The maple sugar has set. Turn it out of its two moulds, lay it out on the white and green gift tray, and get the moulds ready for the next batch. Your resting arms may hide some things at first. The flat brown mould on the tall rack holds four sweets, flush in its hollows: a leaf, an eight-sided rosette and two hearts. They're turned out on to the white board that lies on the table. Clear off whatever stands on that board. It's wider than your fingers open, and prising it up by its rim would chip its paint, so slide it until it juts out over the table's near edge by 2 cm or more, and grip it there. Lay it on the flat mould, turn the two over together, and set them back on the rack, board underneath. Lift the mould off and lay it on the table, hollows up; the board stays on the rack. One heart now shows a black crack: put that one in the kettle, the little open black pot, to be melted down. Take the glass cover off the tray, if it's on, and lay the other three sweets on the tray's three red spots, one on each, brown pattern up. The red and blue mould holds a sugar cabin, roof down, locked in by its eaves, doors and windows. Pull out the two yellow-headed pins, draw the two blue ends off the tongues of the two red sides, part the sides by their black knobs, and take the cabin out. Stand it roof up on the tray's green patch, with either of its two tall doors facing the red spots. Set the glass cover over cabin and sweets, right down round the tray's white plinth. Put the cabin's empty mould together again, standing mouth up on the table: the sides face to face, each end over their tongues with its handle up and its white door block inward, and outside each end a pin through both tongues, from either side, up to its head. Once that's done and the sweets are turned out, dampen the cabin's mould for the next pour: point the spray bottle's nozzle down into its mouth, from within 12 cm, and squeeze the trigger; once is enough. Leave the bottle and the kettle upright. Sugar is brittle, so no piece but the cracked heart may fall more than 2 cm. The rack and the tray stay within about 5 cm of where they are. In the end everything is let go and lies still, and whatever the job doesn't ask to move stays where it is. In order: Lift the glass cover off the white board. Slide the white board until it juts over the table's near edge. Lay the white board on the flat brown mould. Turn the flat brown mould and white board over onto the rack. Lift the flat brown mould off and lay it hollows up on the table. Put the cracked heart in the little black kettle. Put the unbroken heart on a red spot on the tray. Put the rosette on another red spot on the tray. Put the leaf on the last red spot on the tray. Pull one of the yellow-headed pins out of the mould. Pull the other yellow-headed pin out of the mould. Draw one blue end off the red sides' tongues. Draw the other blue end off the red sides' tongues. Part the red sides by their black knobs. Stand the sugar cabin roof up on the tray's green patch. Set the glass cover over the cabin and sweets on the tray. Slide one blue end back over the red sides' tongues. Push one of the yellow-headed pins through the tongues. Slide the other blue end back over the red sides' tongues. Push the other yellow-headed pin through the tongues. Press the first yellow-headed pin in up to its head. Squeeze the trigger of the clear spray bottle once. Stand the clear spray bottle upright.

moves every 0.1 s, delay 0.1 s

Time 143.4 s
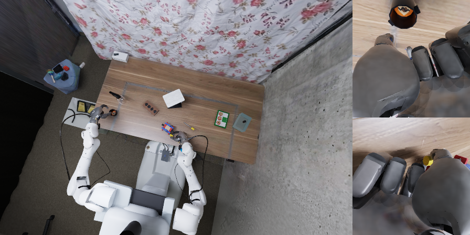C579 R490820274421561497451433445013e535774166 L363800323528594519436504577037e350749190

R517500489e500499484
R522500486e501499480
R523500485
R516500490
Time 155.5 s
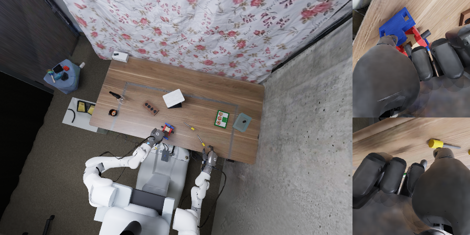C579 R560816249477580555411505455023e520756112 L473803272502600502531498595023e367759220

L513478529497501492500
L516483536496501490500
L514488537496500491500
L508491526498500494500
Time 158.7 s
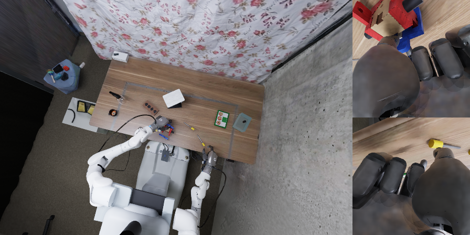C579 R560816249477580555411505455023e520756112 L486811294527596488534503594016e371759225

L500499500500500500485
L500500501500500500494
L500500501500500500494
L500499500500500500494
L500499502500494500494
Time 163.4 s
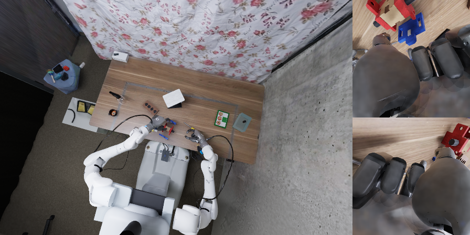C579 R519810277419559500461446425028e552766155 L481797292527595488532503595048e367756225

R478491515492498497500 L494507496
R481496512489500496500 L496508496
R479493514491499496500 L496509495500501500500
R485494510494498497500 L497507496
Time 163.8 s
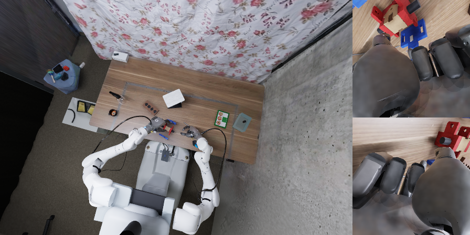C579 R511807282422562490459437434028e555765171 L479799290526596487533504594048e365755223

R488499505496499499500 L497507499
R491503503497500499500 L498507500
R490503502 L498507499
R491502502499499499500 L499507498
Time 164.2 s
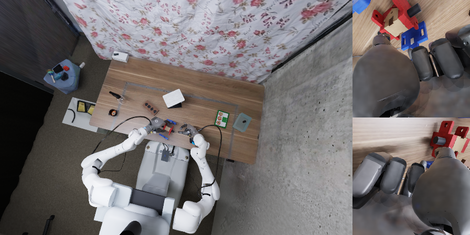C579 R506807284423563486458435437028e555764179 L478801290526596487534503594048e364755222

R493502501498500499500 L499506498
R493502501 L499506499
R492502502499500500500 L499506499
R494502501 L499506498
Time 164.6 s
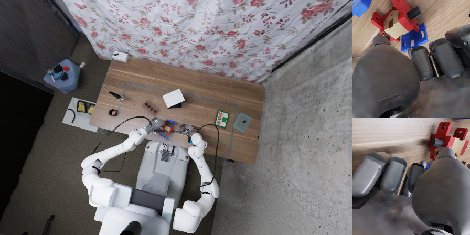C579 R503809285424563485457434439028e554764182 L478803289526596487534503594048e364755222

R498501501 L499504498
L500503499
L500502499
hold
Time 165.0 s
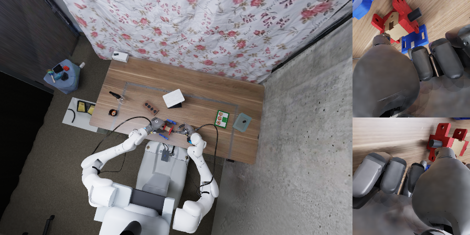C579 R502809285424563485457433439028e553764183 L478804289526596487534504594048e364755221

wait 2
R492506499499499499500 L500511500
R485512498 L500519500
R486510496 L499517498
R489509496 L500514498499501500500
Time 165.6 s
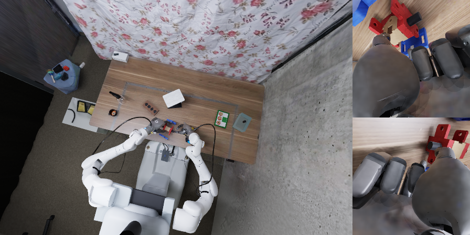C579 R499811285425564484457434439028e552765183 L478808289526596487534503594048e364756221

R490509497 L501513500
R489510496 L500513499
R491508496e490507495 L500511499
R493507497e490506495 L501509499
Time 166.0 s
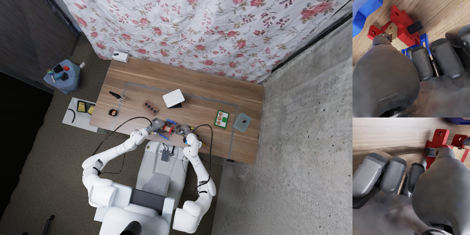C579 R496814284425564484457434439028e549766183 L478813289526596487535504594048e364757220

R494504497 L501506499
R497504498500500501491 L501505499500501500489
R496505498500500501491 L500505500500501500489
R495505498 L500506500
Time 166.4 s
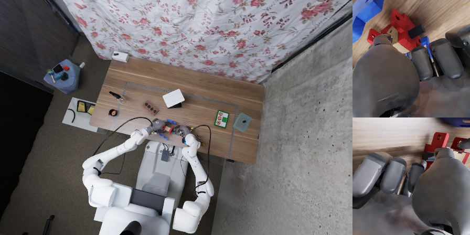C579 R493816283424563484457433439023e547768182 L478815289526596486535504594042e365757219

R495504498 L500504500
R497502499 L501502500
R499502499
R500501499500500500480 L501500500500500500462
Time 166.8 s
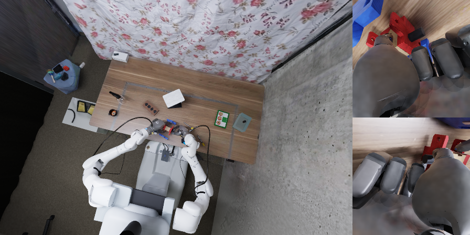C579 R492817283424563484457433439021e546769181 L478817289526596486535504593040e365757219

R499500499500500500480 L501499500500500500462
R499500499500500500491 L500500500500500500472
R499500499500500500491 L500500500500500500472
R499500499500500500491 L500500500500500500472
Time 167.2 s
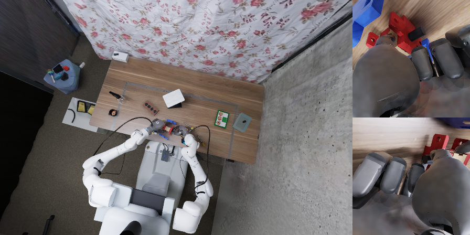C579 R492817283424563484457433439012e546769181 L478817289526596486535504593032e365757219

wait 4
R506500496
R513500493
R519500492
R520500492 L499500502
R514500496 L504500499
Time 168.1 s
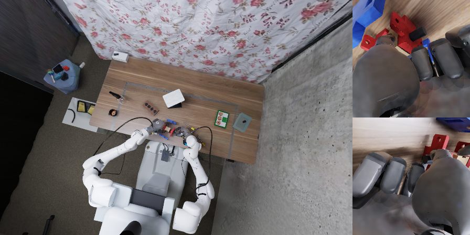C579 R496817280424563483458433439012e548768178 L478817289526596486536504593032e365758219

R507500499 L508501497
R503500500 L509494495
R503500500 L507486495
R502500500 L505474498
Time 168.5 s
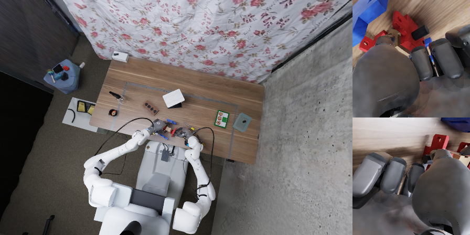C579 R498817279424563484458433439012e549768176 L480816288525596486535505594032e366758220

L504469500
L502471502
L501477502
L500481501
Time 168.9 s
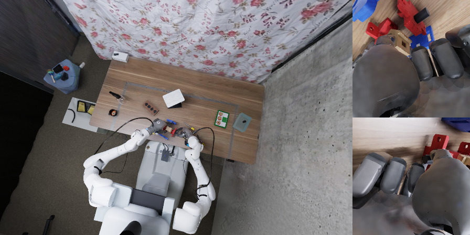C579 R499817279424563484457433439012e549768176 L481806287526596486535504593032e366757221

L500484501
L500487501
L500489501
L500490500
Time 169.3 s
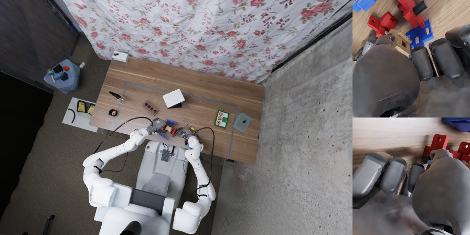C579 R499817279424563484457433439012e549768176 L481801287526596486535504593032e366756223

L500491500
L500491501
Re495503500 L500491501
Re495503500 L500494501
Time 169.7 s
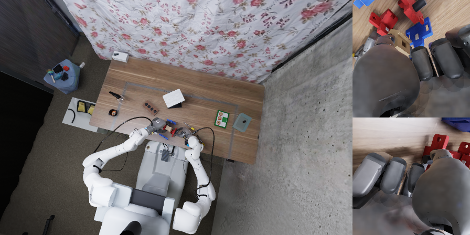C579 R499817279424563484457433439012e549768176 L481798287526596486535504593032e366756223

L500497500
hold
hold
hold
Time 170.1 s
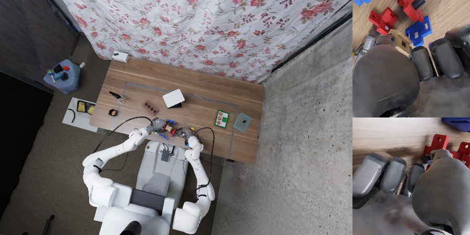C579 R499817279424563484457433439012e548768176 L481797288526596486535504593032e366756224

R496500505500498500491
R492500508501497499491
R493500506
R492500504
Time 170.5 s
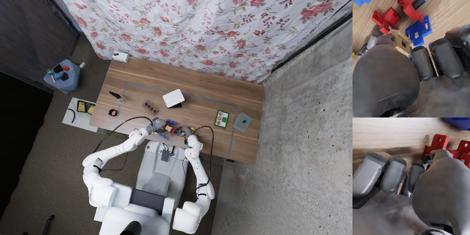C579 R497817281425564483458434438012e548768178 L481797288526596486535504593032e365756224

R493500504500498500491
R492500505
R494500503
R493500502
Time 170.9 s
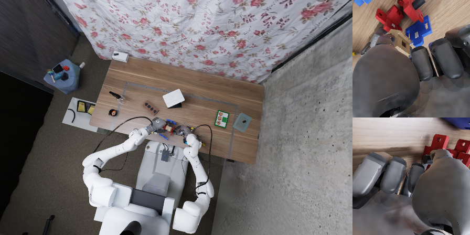C579 R495817283425564482459434437012e547768180 L481797288526596486535504593032e365756224

R494501503
R493501503
R495500502500499500521
R497500500500499500521
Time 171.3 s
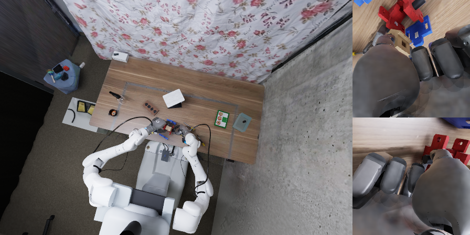C579 R493817284425564481459434437013e546768182 L481796288526596486535504593032e365756224

R499501499500500500513
hold
hold
hold
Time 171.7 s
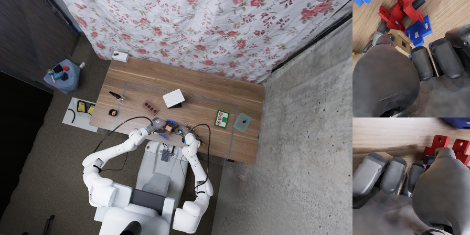C579 R493818284425564481459434437027e546768182 L481796288526596486535504593032e366756224

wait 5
R513489504 L507491503498499494490
R525478508 L515483506496498489490
R533470512503501501500 L516482508496497488490
R530469511504502502500 L515484506495498489490
R528471508504502503500 L514485506495498489490
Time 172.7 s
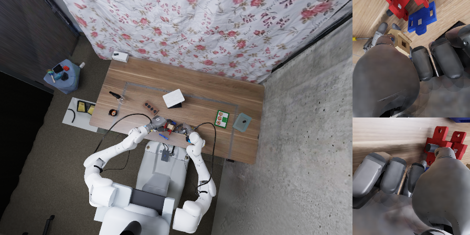C579 R501810286424563482461434436027e550766183 L486790290539590482534504594032e367757223

R519481506503501502500 L509490505497498493490
R519480505504502504506 L509491504497498493490
R519475504505502507506 L512489503496499491490
R525470506506503507500e512494489 L514486506496498489490
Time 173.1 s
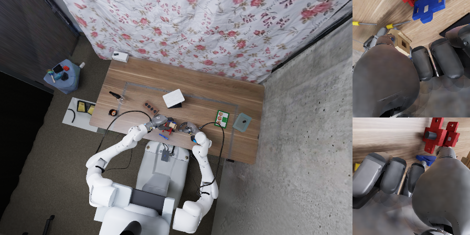C579 R508801288420559486463435433031e554764181 L490785292549584479532505595032e370759222

R519479505504502504500e512493493 L509491504498498493490
R520480505505502503500 L509492504497499493490
R520474505506502506500 L512490504496499491490
R525470506506504507500 L514487507496498490490
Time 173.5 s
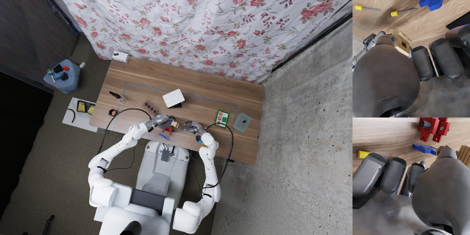C579 R515791290416553492467437430032e557763178 L494781294559577476531506595032e372762221

R518480505504503505500 L510491504497499493490
R517480504504502505518 L510492504497499492490
R519474504505502506518e508495496 L512489506496498491490
R525469507506503507510e509494496 L514489506496498490490
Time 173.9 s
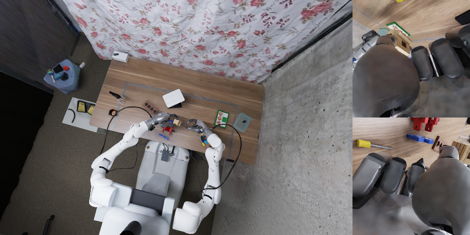C579 R521782291411546498470439427045e557763176 L498776296568569474530507595032e376764221

R520480505504503504500 L510492504497499493490
R519480505504503504500 L510492505497498492490
R519474505506502506500 L513490506496498491490
R524470506507503507500 L515489506496498489490
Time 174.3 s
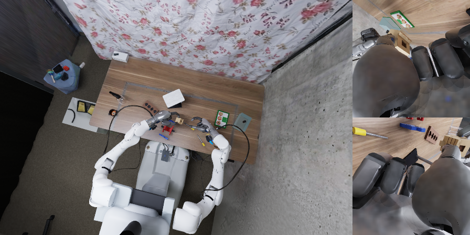C579 R529772293408539504472442424050e559762175 L503773298576560473528508596032e380766220

R518479504504503505500e507495498 L510493504497499493490
R518478505505503505500e507495499 L510493505497499493490
R521475506506503506500 L512491506496498491490
R525471508507503508500 L515488508496498489490
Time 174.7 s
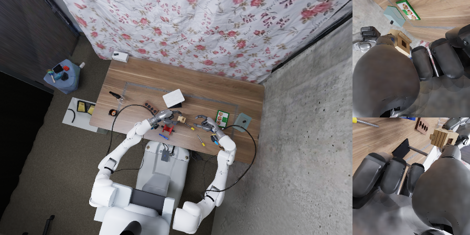C579 R536763295405531510474445421050e560761175 L507769300582549472528509596032e385768219

R517479506505502506500 L511492505497499492490
R518479508506503507500 L511492506497499492490
R520474509509504510500e498501504 L515488508496498489490
R521475509509504509500e500500503 L515488508496498489490
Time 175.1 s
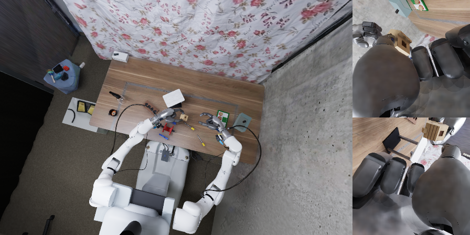C579 R543754298403519515477450417050e559761177 L511766303588537471527510596032e391770218

R522479511509504510500 L518488509495498488490
R522478515511505513500 L521486512494497485490
R522482517512506515500 L523485513493497483490
R519485517513506515500 L524486512493498483490e528501503
